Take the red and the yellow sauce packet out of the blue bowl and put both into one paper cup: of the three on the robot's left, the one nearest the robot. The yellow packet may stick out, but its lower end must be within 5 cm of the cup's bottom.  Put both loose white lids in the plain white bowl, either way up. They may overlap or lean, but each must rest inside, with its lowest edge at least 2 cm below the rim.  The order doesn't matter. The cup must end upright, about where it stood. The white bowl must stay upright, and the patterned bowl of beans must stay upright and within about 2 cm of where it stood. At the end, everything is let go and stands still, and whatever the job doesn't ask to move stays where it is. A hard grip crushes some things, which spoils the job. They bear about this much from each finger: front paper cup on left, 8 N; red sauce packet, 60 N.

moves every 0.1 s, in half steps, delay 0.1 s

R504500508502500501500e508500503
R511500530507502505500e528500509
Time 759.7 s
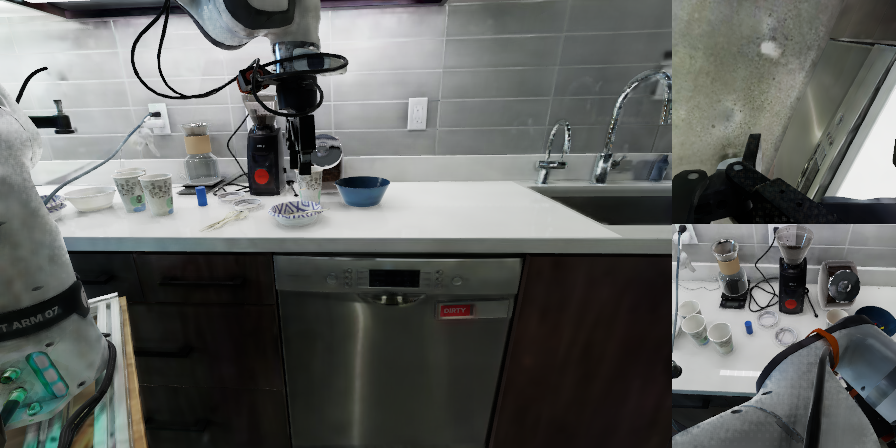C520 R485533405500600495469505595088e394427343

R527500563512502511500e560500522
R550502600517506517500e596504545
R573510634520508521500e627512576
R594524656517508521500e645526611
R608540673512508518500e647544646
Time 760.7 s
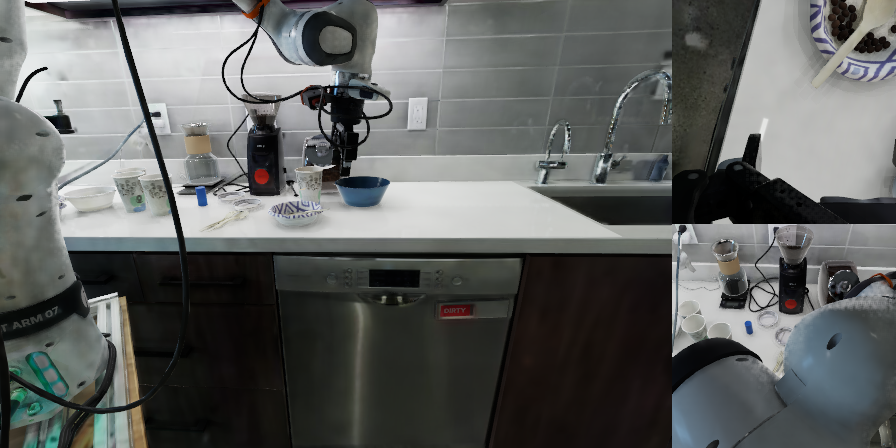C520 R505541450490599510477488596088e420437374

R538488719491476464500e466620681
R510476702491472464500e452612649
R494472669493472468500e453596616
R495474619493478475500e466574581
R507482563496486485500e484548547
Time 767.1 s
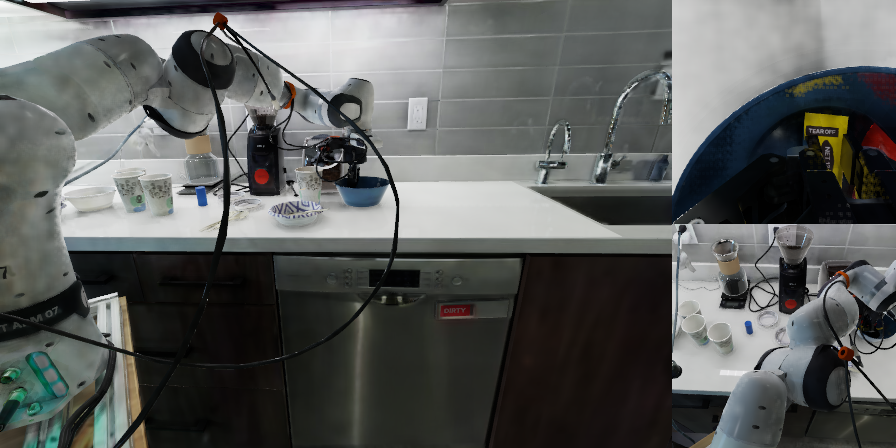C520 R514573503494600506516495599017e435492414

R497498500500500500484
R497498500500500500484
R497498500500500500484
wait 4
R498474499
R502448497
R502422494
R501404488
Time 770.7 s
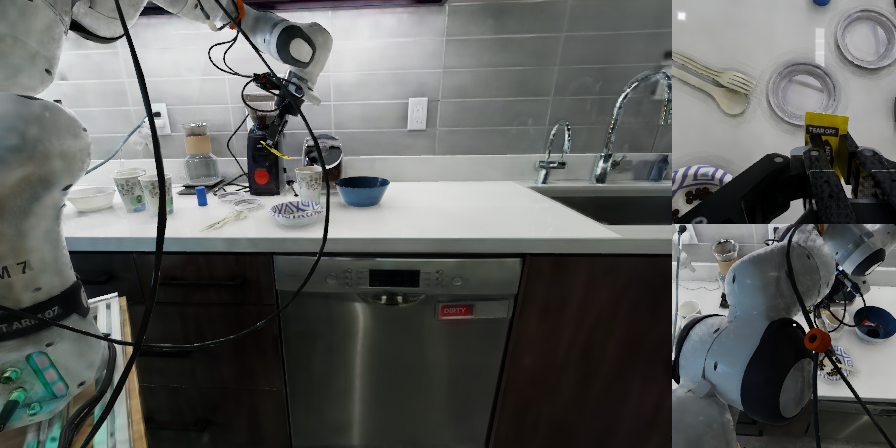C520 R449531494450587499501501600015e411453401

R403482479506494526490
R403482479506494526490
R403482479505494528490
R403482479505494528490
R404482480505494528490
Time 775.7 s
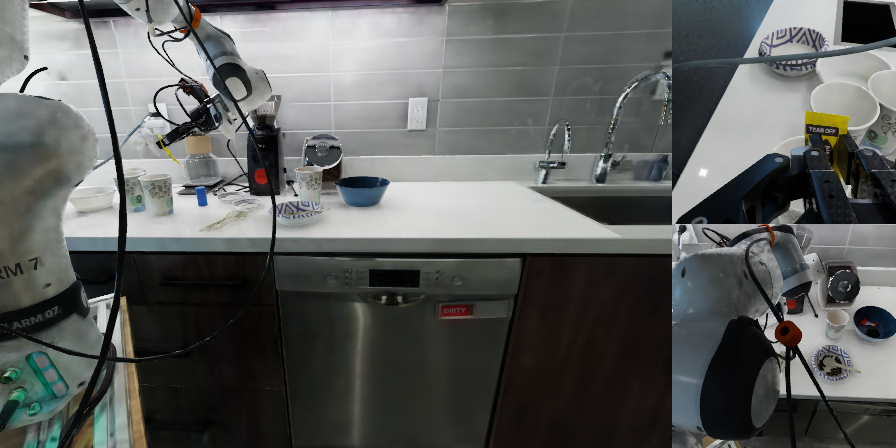C520 R376525485413547488486500599015e399443393

R428510489497506518490
R452532488496504512490
R471548489499504509490
R488558496498502506490
R497562500
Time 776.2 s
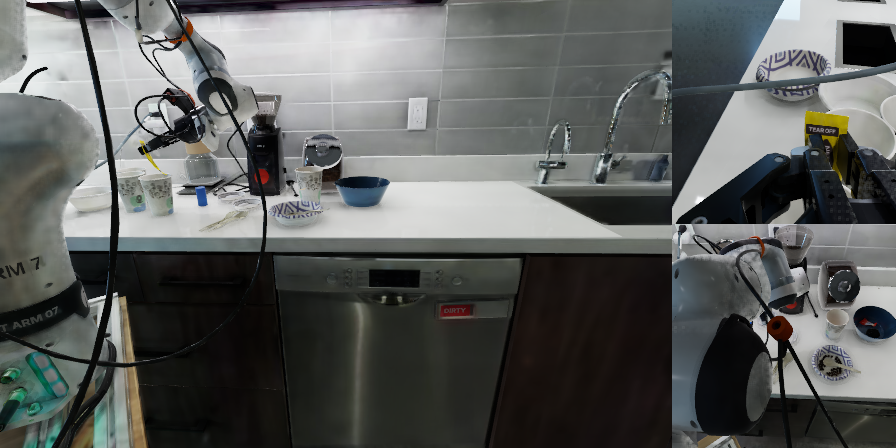C520 R363530483409539488487500599014e396443393

R499550504
R501544506
R500536507
R500528507
R500524507
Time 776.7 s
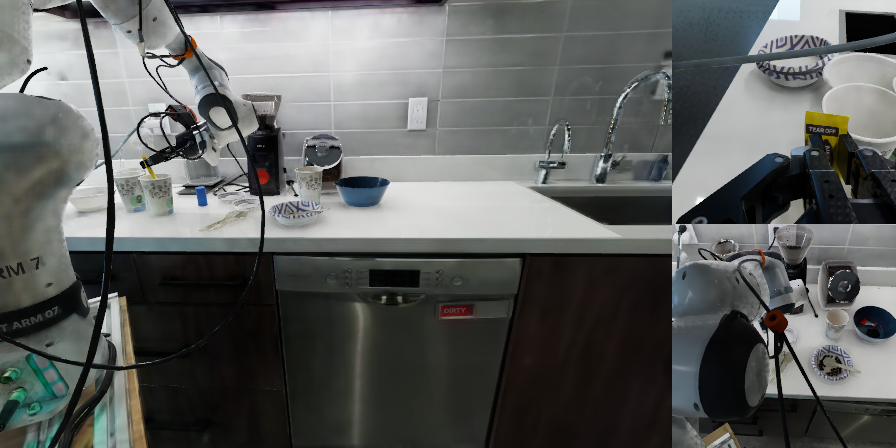C520 R363539483408538488487501599014e396446397

R501522508
R503520507
R503520507
R503518507
R501518508
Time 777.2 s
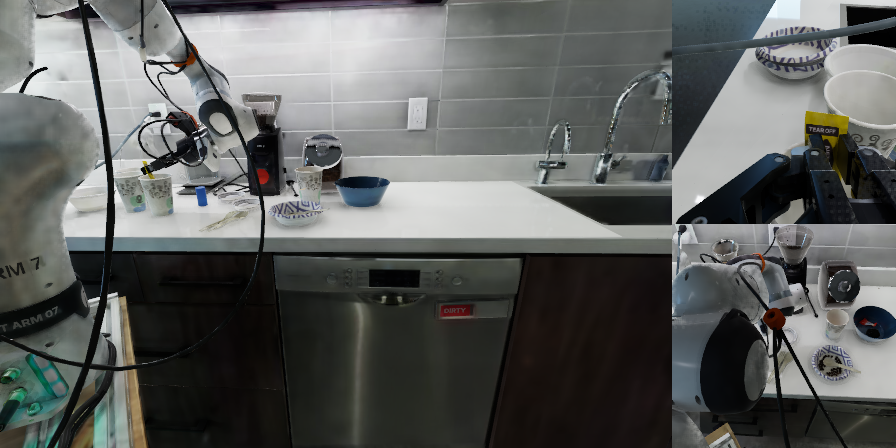C520 R363543482409539488487501599014e395448398

R501512508
R501506508
R503502509502502504521
R503500509502502504521
R504500508502502501521
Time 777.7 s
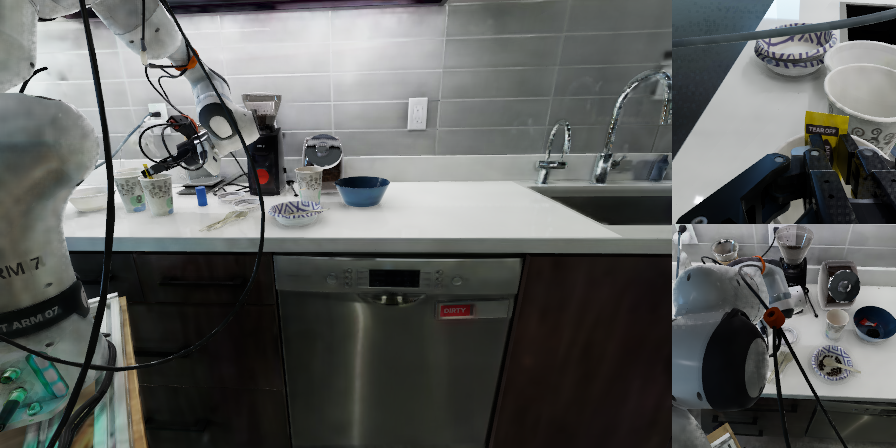C520 R363545483408538488488501599019e395449399

R504500505502500501513
hold
hold
hold
hold
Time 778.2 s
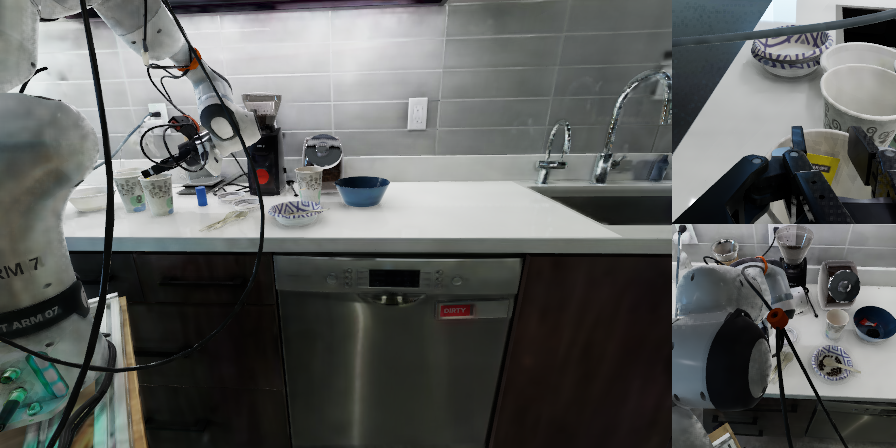C520 R363545483408537489488500599036e396449400

hold
hold
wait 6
R519466501498500499500
R539430503500502497500
R567426505499506487500
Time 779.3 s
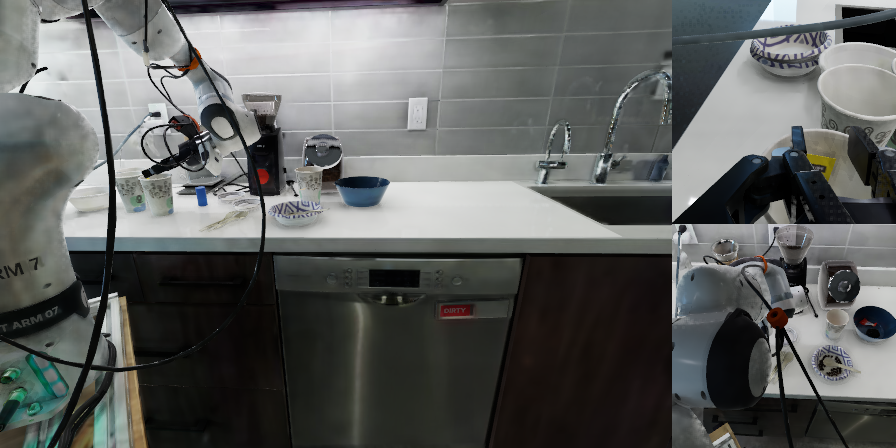C520 R363545484408538489488499599036e396449400

R588432503499508477500
R593446499497510469500
R595466500498514464500
R594482502499516460500
R594492502499516460500
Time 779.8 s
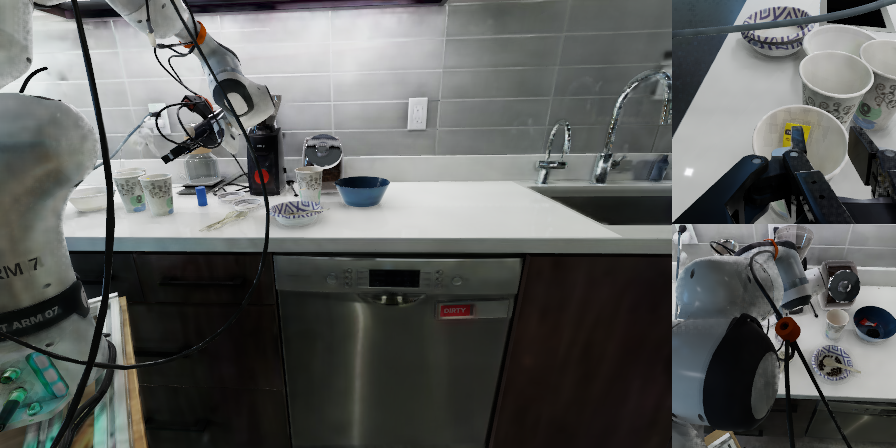C520 R380535487413550495493498600036e399444394

R594496502499518460500
R594498502499518460500
R594498502497518462500
R592496501497518462500
R591496502498518464500
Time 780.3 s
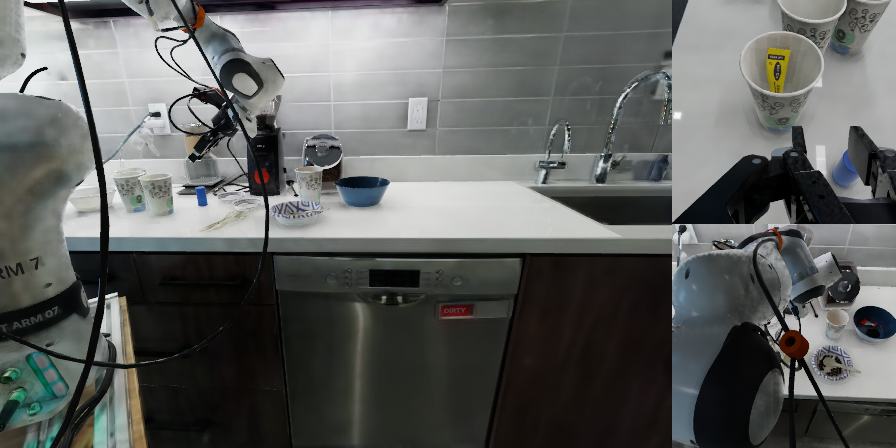C520 R399536490427568504502497600036e400441390

R593494504498518464500
R593494504497518466500
R594494505497518469500
R596494506497518469500
R596494506496516471500
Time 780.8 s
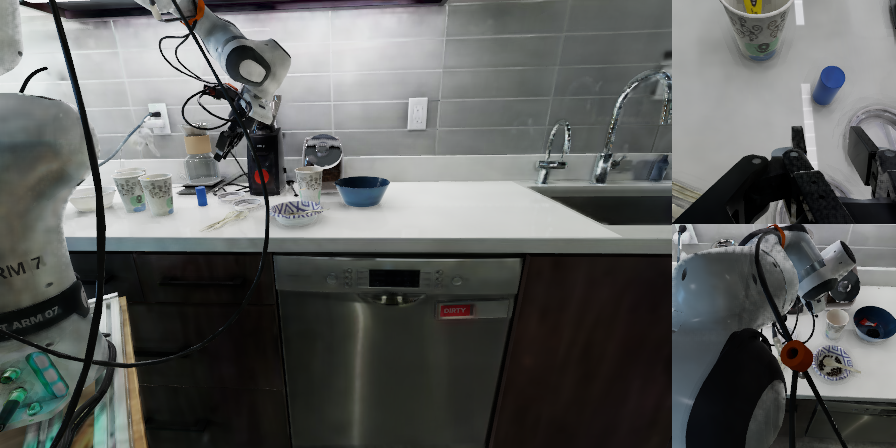C520 R417537492443581510512496599036e401440388

R598494507496516471500
R598496510496518471500
R600500514495518472500
R602502515495518472500
R603506516494516474500
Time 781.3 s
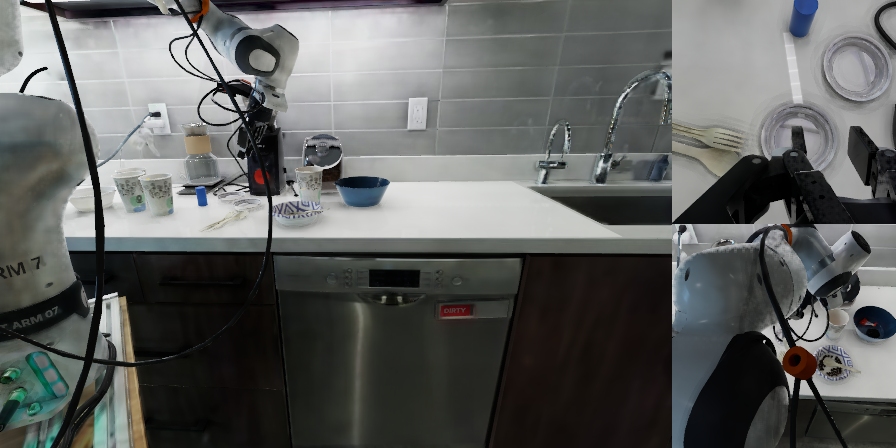C520 R435535494457589515520494598036e402440388

R605506517494516474500
R609506518494516477500
R612506517494518477500
R612504517495518479500
R612504517495518479500
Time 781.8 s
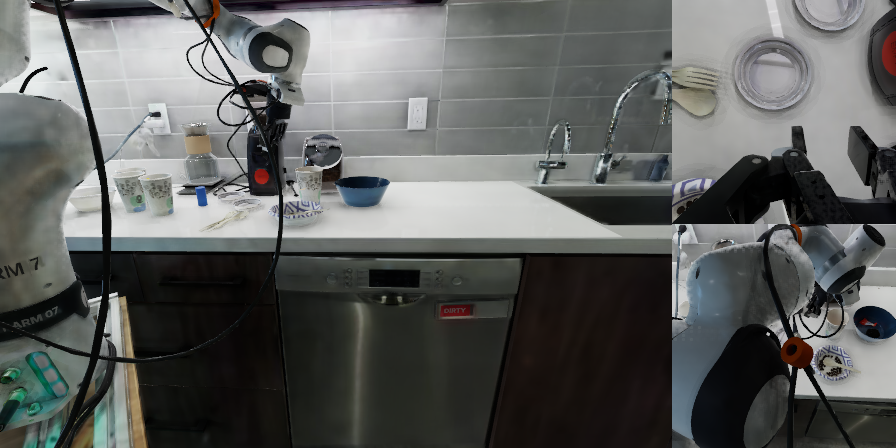C520 R450536496468593517527492596036e403443392

R611504519495518479500
R611502519494516481500
R610502521495516482500
R611502519494516484500
R609502518496518485500
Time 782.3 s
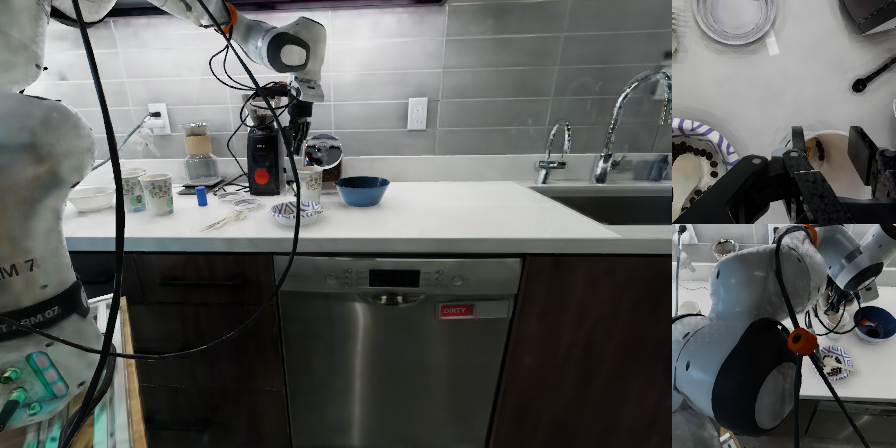C520 R471537499480596518535490593036e407449398

R608500519496518488500
R606500520497518491500
R603498523497516493500
R602504525497516493500
R601508527497516493500
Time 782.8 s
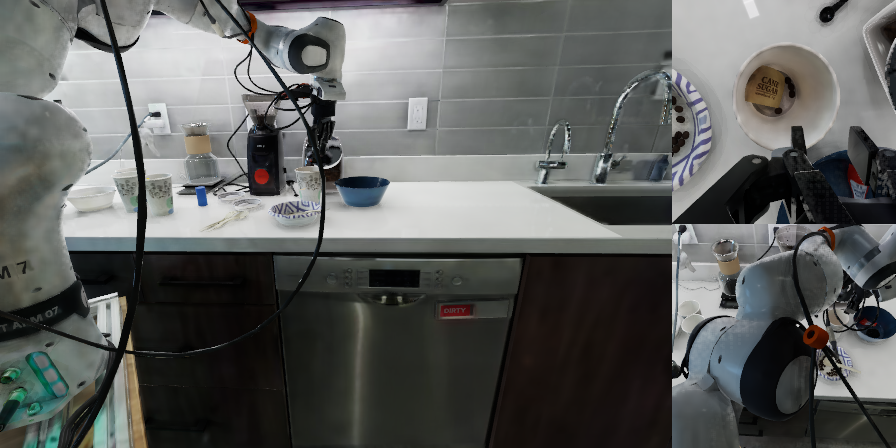C520 R491538501488598519543488590036e414457404

R598514527497516493500
R595524528497514491500
R588530527497514491500
R578532525497512491500
R562528523496510492500
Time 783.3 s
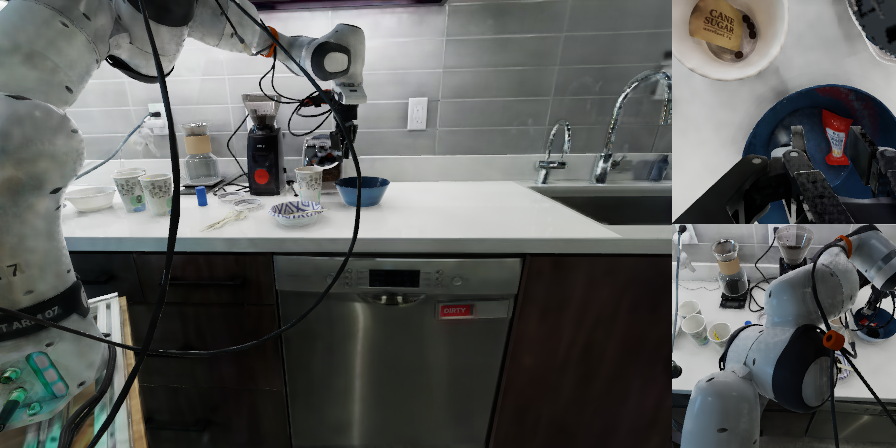C520 R508542503495598518549487586036e424468409

R550522523497508493500
R541516521497508493500
R533510518499508494500
R529506515500506497500
R522502513500506497500
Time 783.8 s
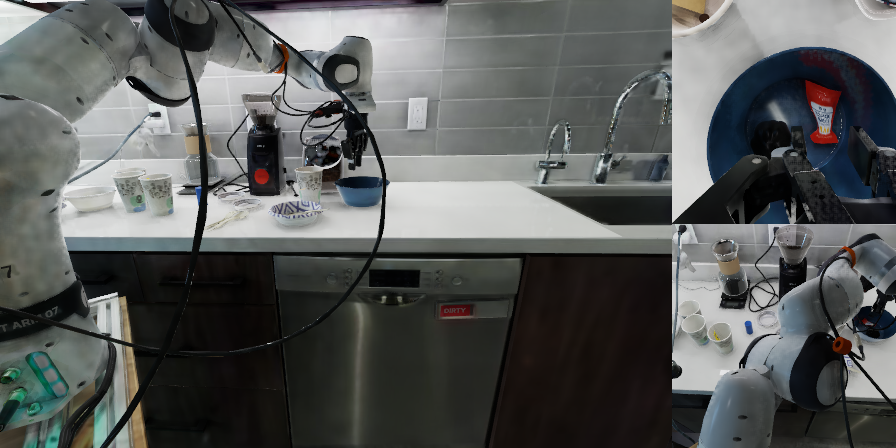C520 R517548505501599515552486585036e430477411

R521500512
R515498510
R515498510501504498500
R516498509
R513496509501506498500
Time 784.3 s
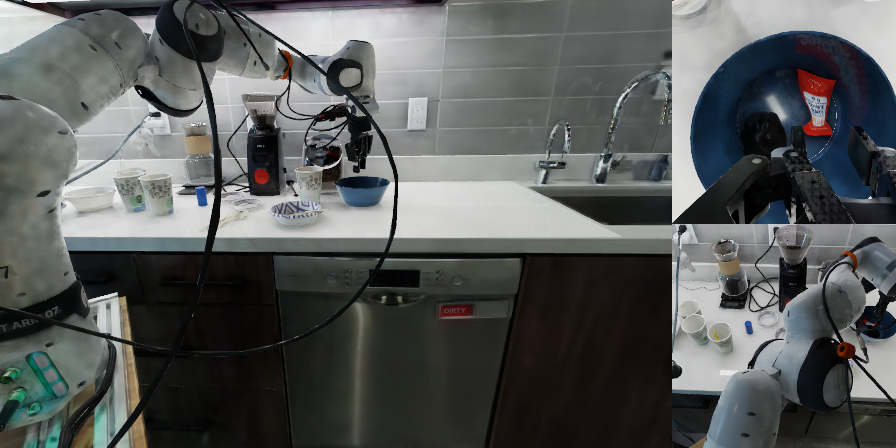C520 R520550506502599515552486584036e433481411

R509494509
R504492508
R503490507
R501488506
R500490503
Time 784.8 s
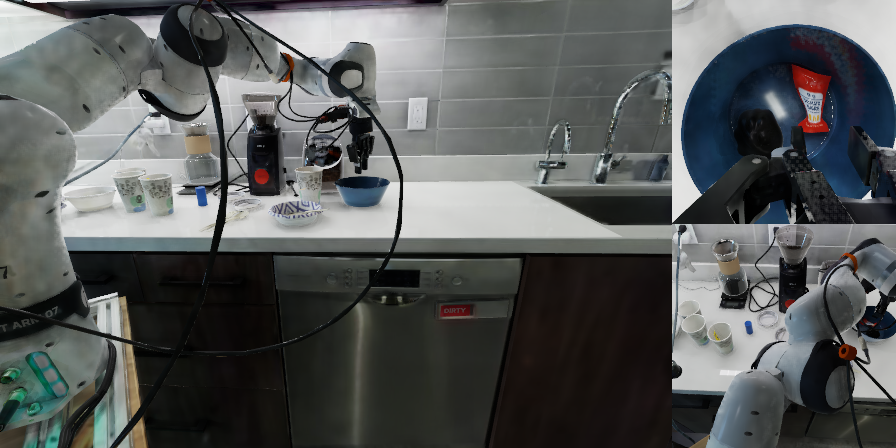C520 R522551506503599515553486583036e434483411

R500494503
hold
hold
hold
hold
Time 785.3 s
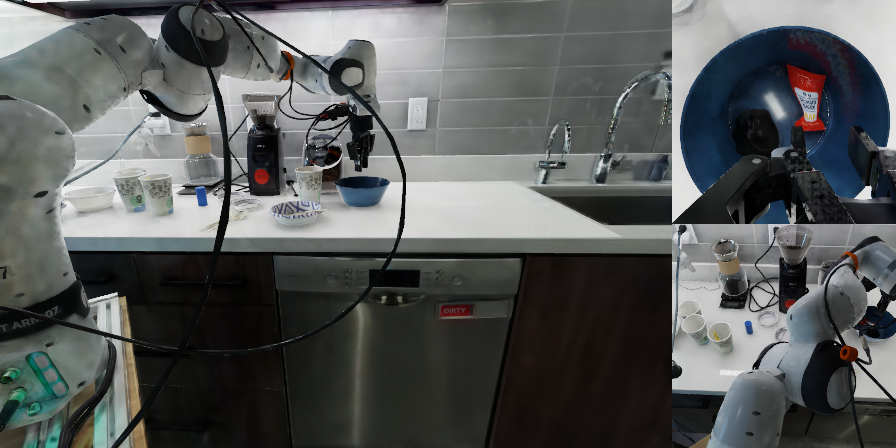C520 R522549507503599515554486583036e435483411

hold
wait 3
R501518506505498496500
R504540512509498494500
R505562518514496490500
R503582517515494489500
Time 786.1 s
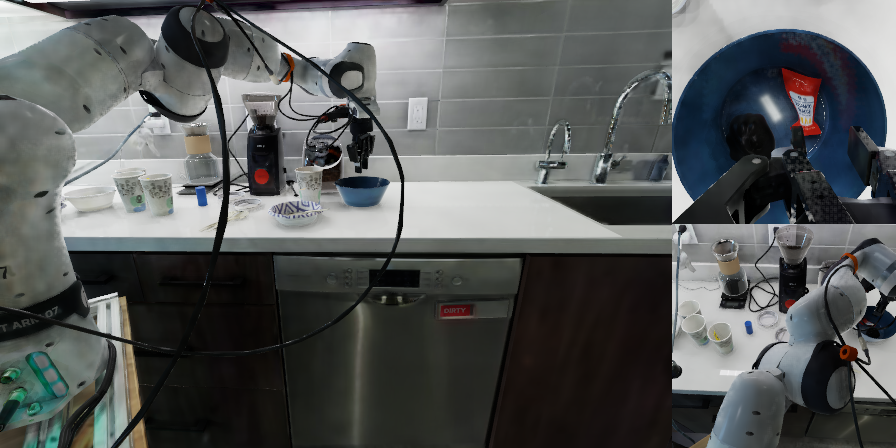C520 R522552509504598518555483582036e434484412

R499586509512494489500
R497578500509494491500
R495552494505494493500
R497540491502494494500
R497532491501494496500
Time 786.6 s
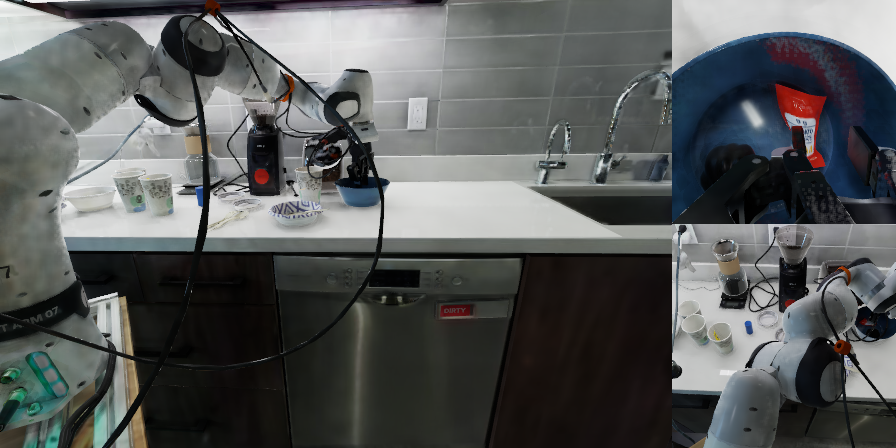C520 R523566512508597524553476581036e431486414

R499532492501496496500
R497530493501496496500
R499528492500494497500
R497524491497494498500
R499518492497494498500
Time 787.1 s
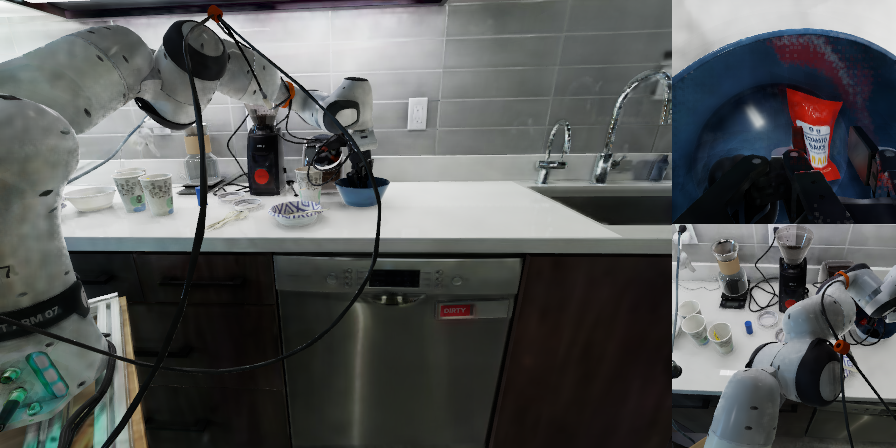C520 R522571511507597523554476581036e431488415

R497514491493494500500
R497512491488494504500
R496512488485494507500
R502512487482494505500
R508510489486496502500
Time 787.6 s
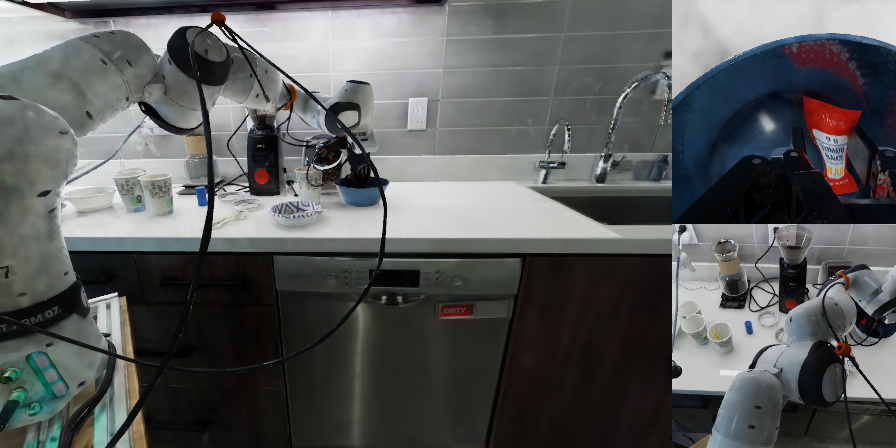C520 R520573510503598520553482583036e433490415

R510508492490498498500
R509508494492498497500
R507508493493500495500
R506508492493500495500
R506508492493500495500
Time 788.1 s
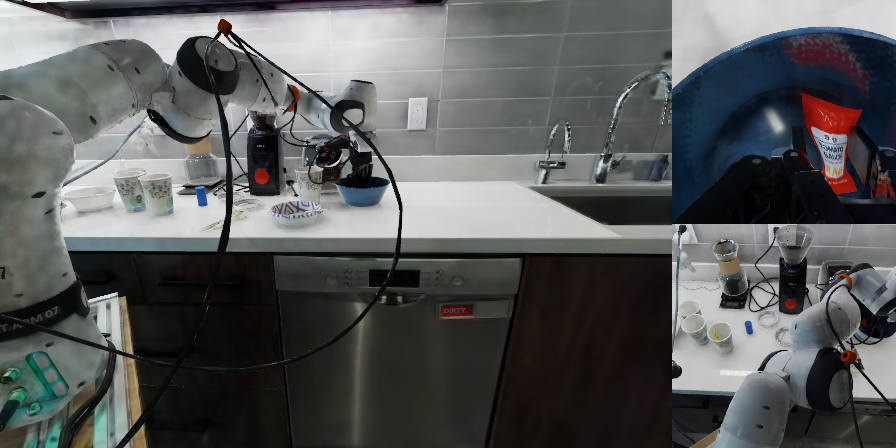C520 R521573510501599517552485584036e436494413

R505508493495498497500
R505508493
R505508493
R505506493
R502508494498500499464
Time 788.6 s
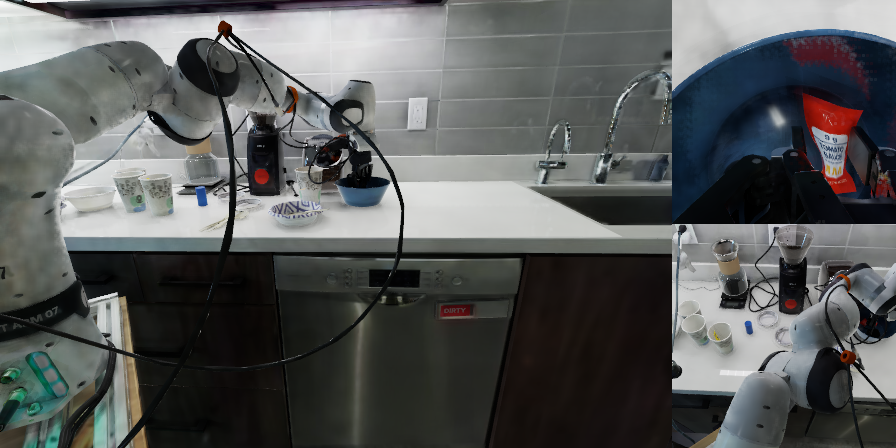C520 R521573510502599515552486584036e437495414

R502508494498500499464
R501508496498500499467
R500506497500500500477
R498506499500500500479
R498506499500500500479
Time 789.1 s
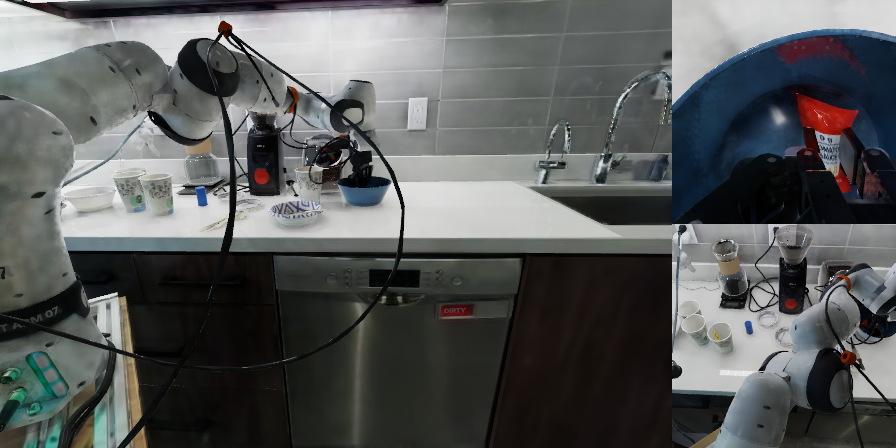C520 R522573509503599514551486585021e437494413

R498506499500500500479
R498506499
R498506499
R498506499
R498506499
R498506499
R499482494
R497458491
R495430487
R491402484
R481380485
R469370485501500506490
R459372486501498508490
R454378485501498508490
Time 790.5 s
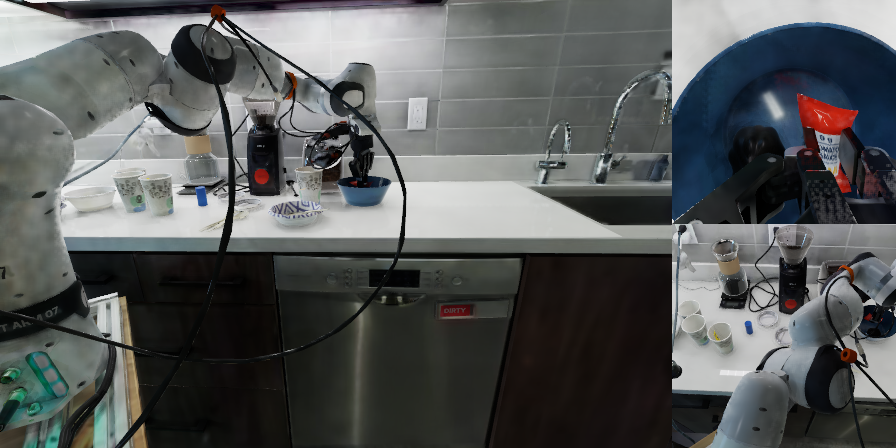C520 R522561508504599514551486585021e436489412

R448384483503498509490
R442390482503498509490
R426402480505494513490
R411414477506492516490
R396434474506488519490
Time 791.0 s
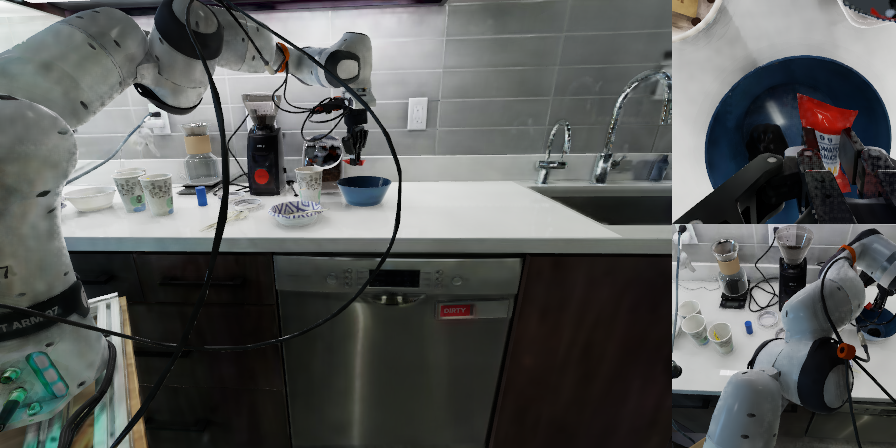C520 R517545508501599515550487586021e433480411

R388452468507484522490
R380468465507480525490
R377478463509480526490
R374482464511480527490
R370482466511480530490
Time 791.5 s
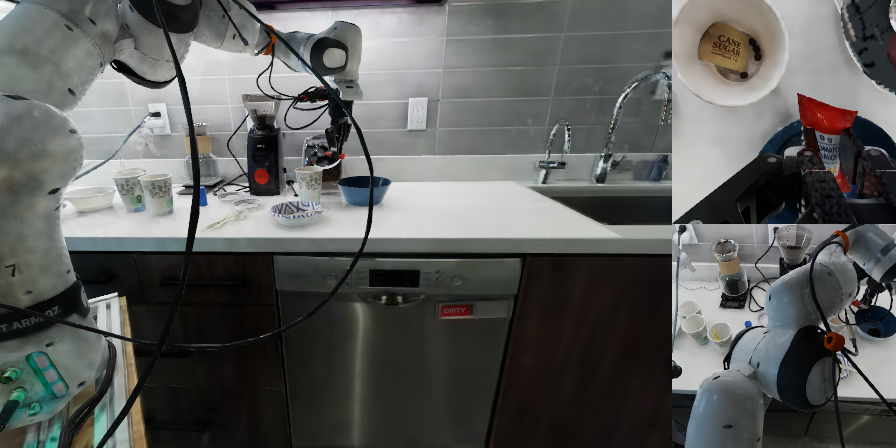C520 R501539506490598515544491589021e424468409

R367480471513480531490
R366478472514480532490
R367478473517480531490
R367476473517480531490
R369476472514480532490
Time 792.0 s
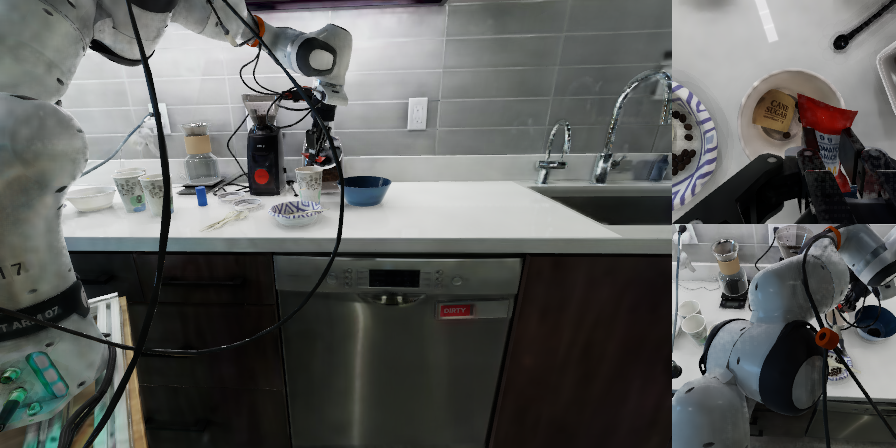C520 R483540502475596515536495593021e417460406

R369476472514480532490
R370476473514482532490
R372476474514482529490
R372476474514482529490
R372476474513482531490
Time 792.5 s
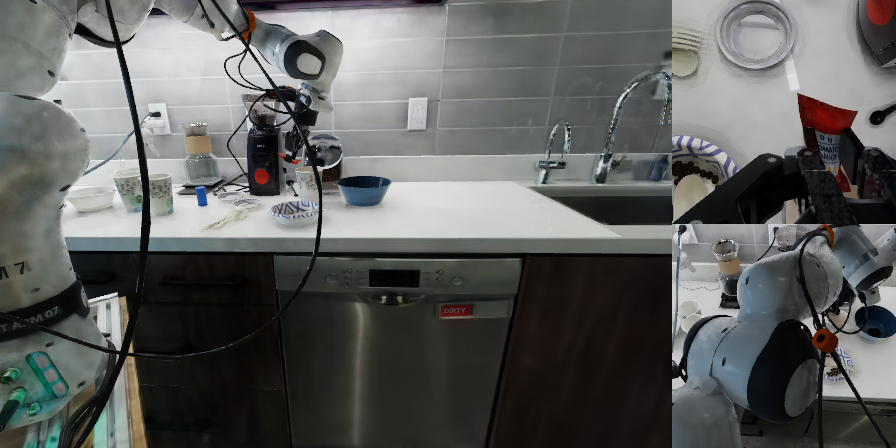C520 R464540499460591513527498596021e413454402

R372476474513482531490
R375476474513482531490
R376476475513482531490
R376474475511482530490
R376474475511484530490
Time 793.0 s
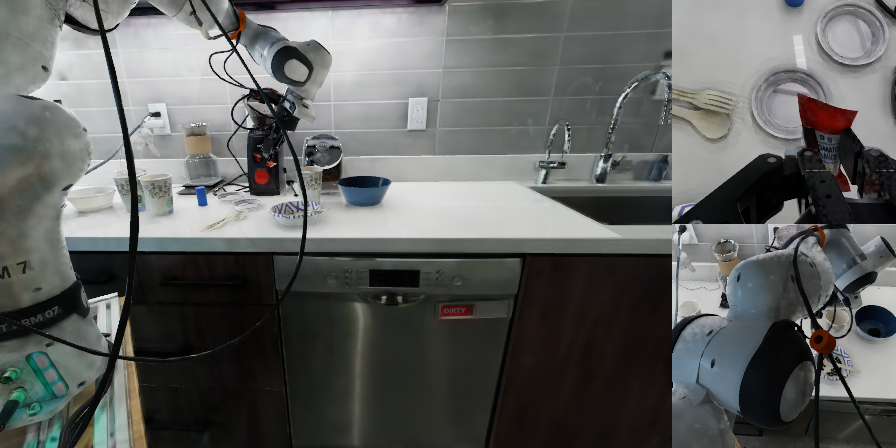C520 R445541496447584508516500599021e410451400

R376474475511484530490
R377474473511484530490
R379474474508484530490
R382474474508484530490
R382474474508484530490
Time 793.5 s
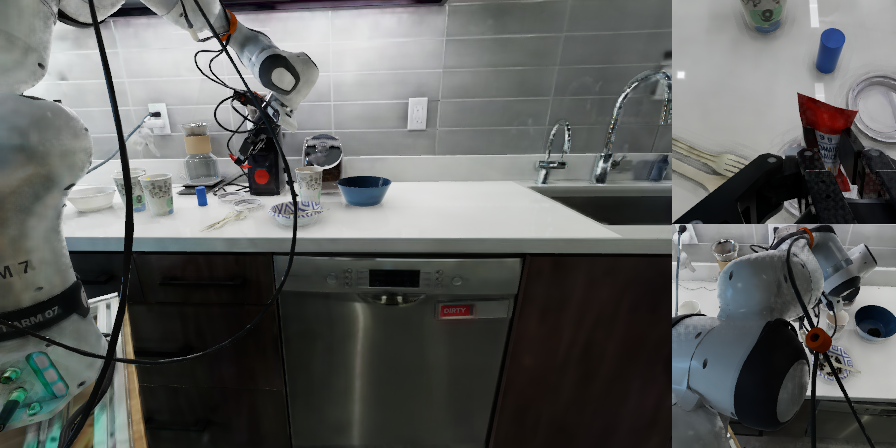C520 R427541493435576501505503600021e408449399

R383474475508484530490
R388474475508486527490
R412472480508490523490
R422472482508492520490
R432472482509492518490
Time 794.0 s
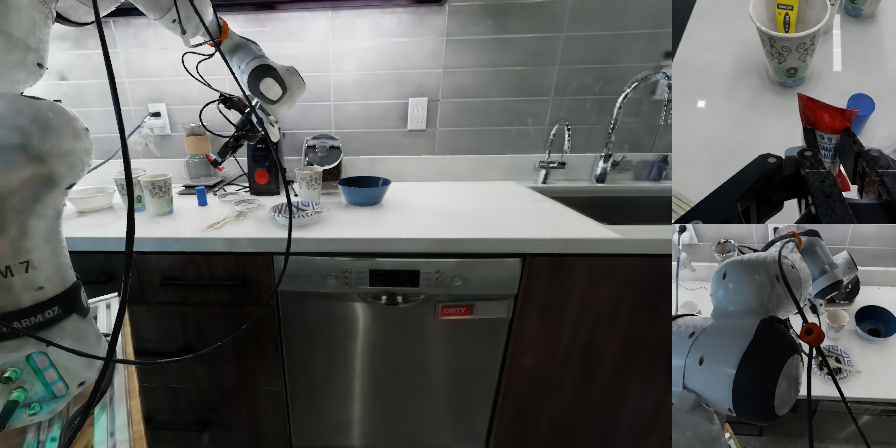C520 R410541490426567494495504600021e406449399

R437472483509494518490
R440472485509494518490
R447472485509496516490
R453474487509498516490
R456474489508498513490
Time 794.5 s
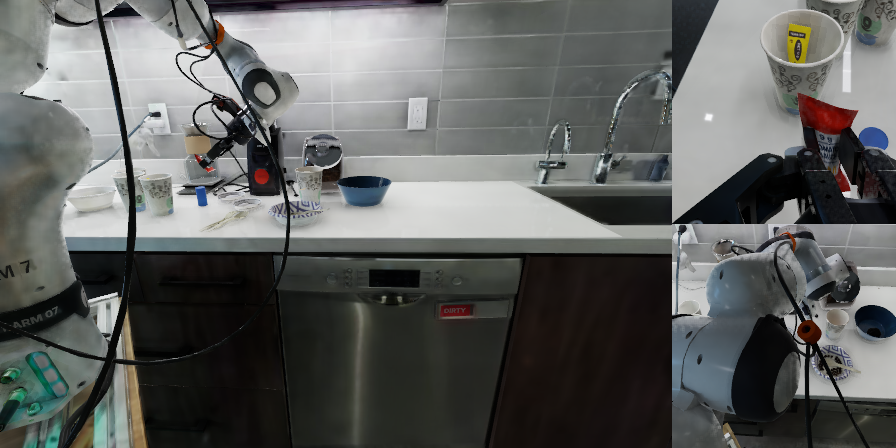C520 R403541489423563490490504599021e405450400

R459474489508498513490
R459474489508498513490
R458476490508498513490
R464476489508500513490
R470478491509500511490
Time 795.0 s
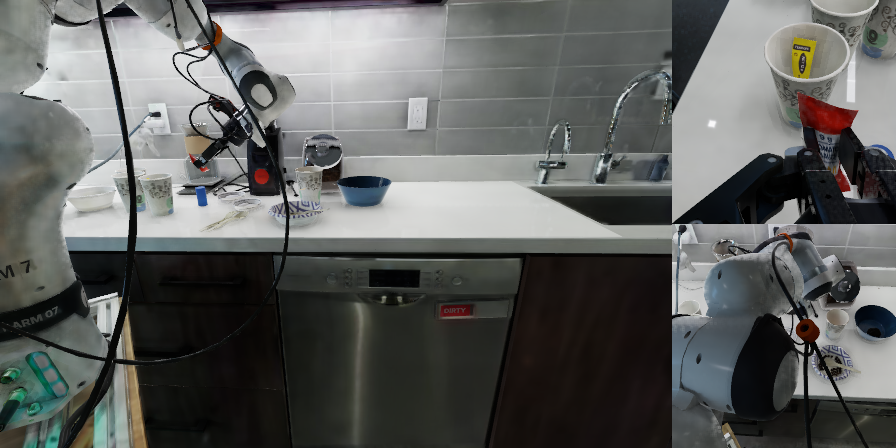C520 R399540488422561488488504599021e405450400

R476478493508502510490
R479476492508502510490
R477476494509502509490
R477476494509502509490
R483478493507502507490
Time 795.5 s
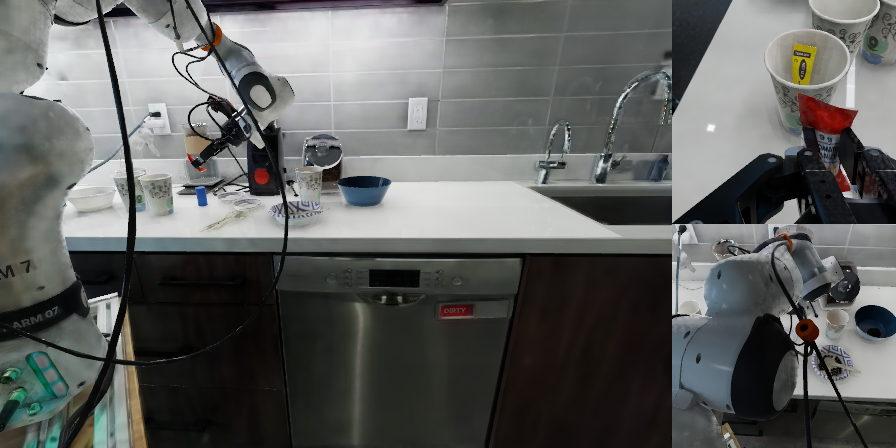C520 R398540488421560488487504599021e405450400

R489484492505502503490
R496490495
R500496497
hold
R504506505
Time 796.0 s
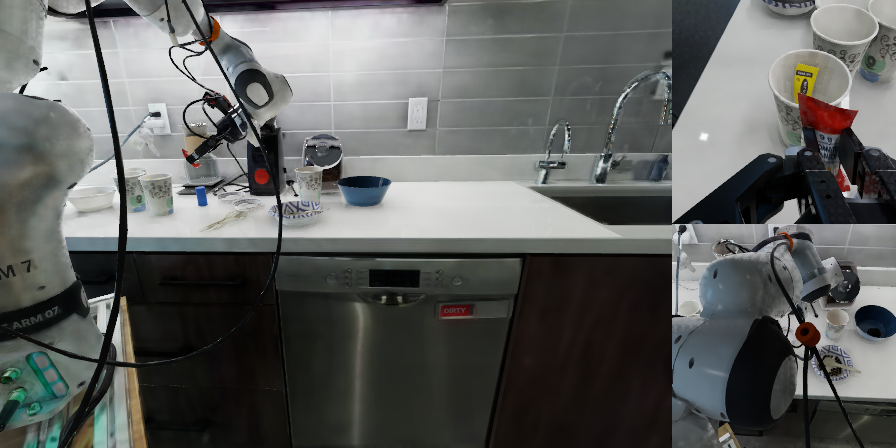C520 R395537487418557490488500599021e404447397

R503508507
R503508507
R502506504
R502504504
R502504504
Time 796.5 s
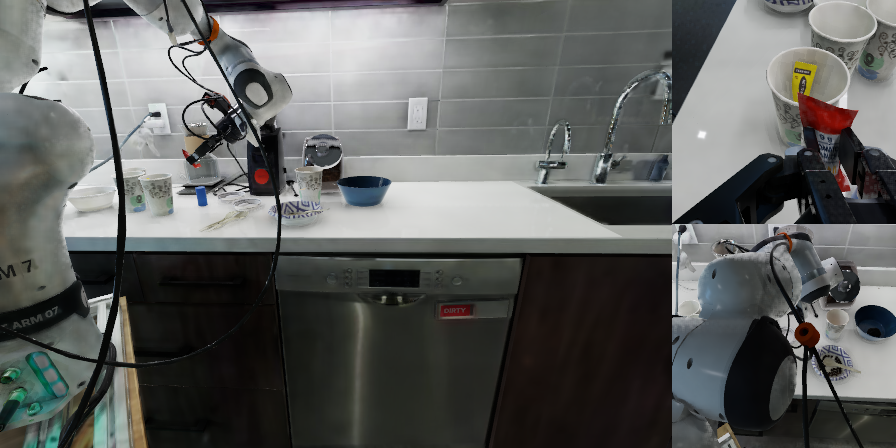C520 R395537487419558491488500599021e404447397

R502504504
R500504503
R500504503
R500504503
R500502503
R502502504
hold
R502498504
R502498504
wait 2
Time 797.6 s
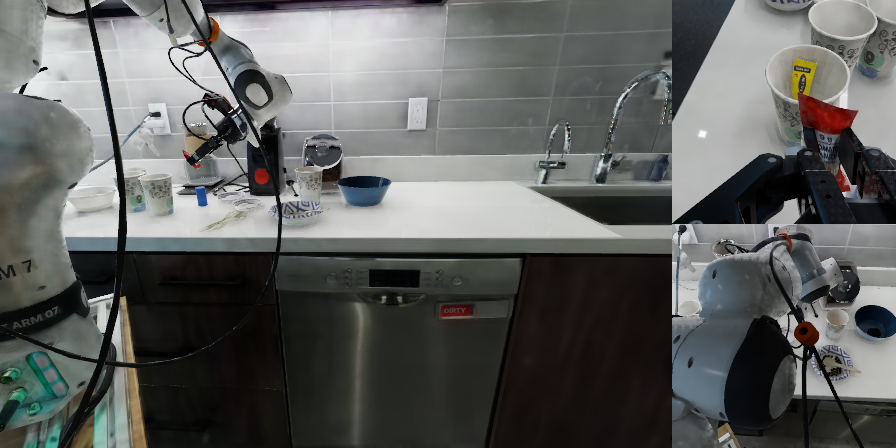C520 R395538487419558491488500599021e404447397

hold
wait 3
R476498496499500504490
R452498491499500509490
R424498486498500510490
R404500480497500515490
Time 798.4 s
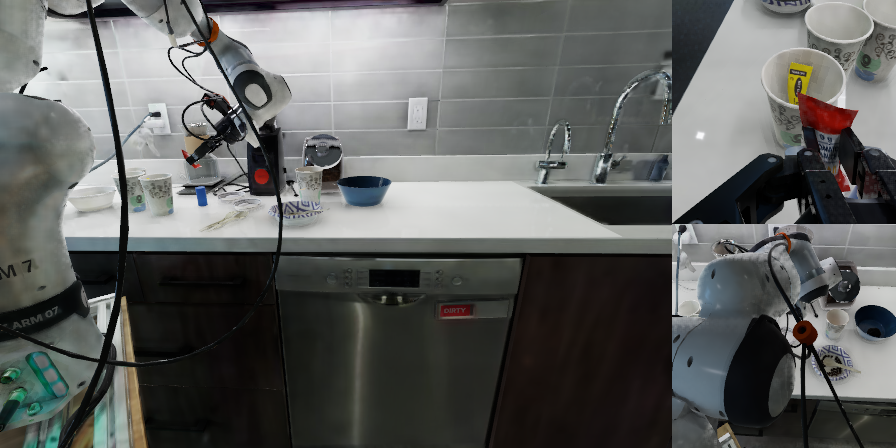C520 R394537488419557491489499599021e403447397

R395500476497500515490
R393496474497502515490
R401496475498502513490
R411492474498504510490
R428490474499504509490
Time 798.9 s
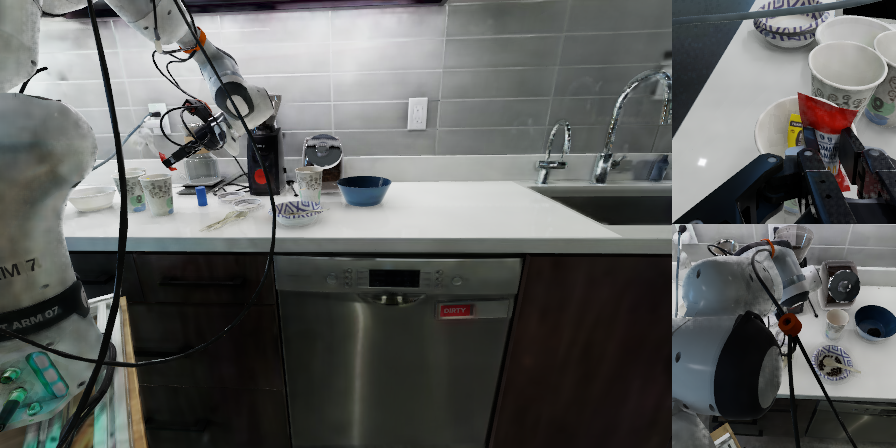C520 R377539487414550488486500599021e399447398

R444500476498506506490
R459506479499506504490
R470510479499506504490
R479512481
R485514482
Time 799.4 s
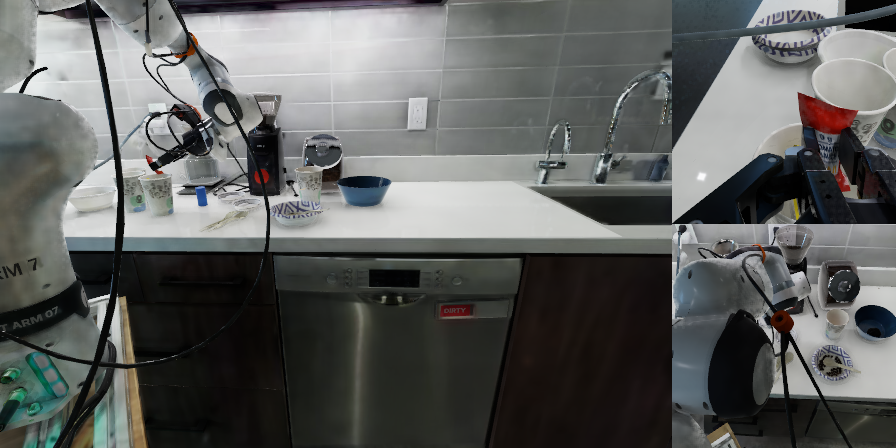C520 R368541486412546488486501599021e397447397

R489516485
R489518488
R491520489
R490522490
R491518491
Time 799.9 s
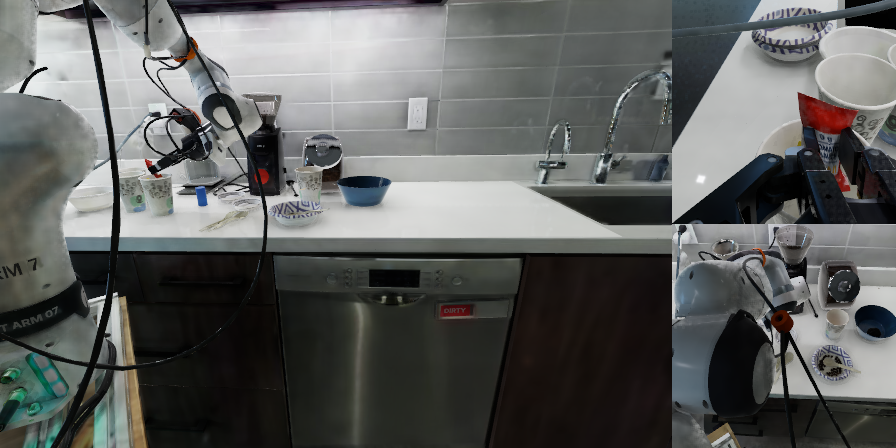C520 R367543485412545488488501599021e397447398

R491514491
R491508491503502500523
R491504491503502500523
R491502491503502500523
R492500490502500501515
